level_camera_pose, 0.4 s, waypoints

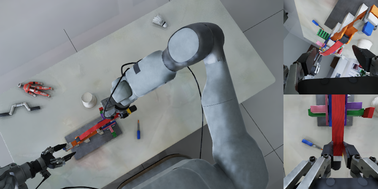R -102 1206 212, -13 99 -7, -50 0 87, 19. L -318 1206 57, 72 50 49, -70 51 50, 69. Camera 1365, 0 97 24, 100 0 0
R474802303487599493450500587019 L421802264572550549430551550069

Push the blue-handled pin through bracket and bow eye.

R474801303482598490450499587000 L438801265561563548421545541070
